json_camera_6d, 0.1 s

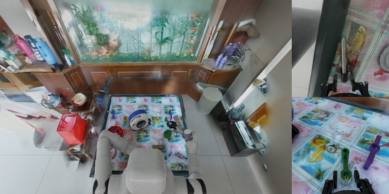R 238 262 1339, -48 -24 84, 84 -42 35, 38. L 24 571 1103, 5 63 78, -30 -73 61, 29. Camera 1237, 1 -64 -77
{"right": {"position": [0.238, 0.262, 1.339], "rotation": [-0.268, -0.874, -0.406, 0.835, -0.421, 0.354], "gripper": 0.038}, "left": {"position": [0.024, 0.571, 1.103], "rotation": [-0.953, 0.263, -0.152, -0.299, -0.732, 0.612], "gripper": 0.029}}

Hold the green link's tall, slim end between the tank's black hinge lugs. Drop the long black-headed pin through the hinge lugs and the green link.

{"right": {"position": [0.236, 0.263, 1.345], "rotation": [-0.268, -0.873, -0.407, 0.836, -0.421, 0.351], "gripper": 0.036}, "left": {"position": [0.022, 0.574, 1.108], "rotation": [-0.954, 0.260, -0.153, -0.298, -0.738, 0.606], "gripper": 0.027}}
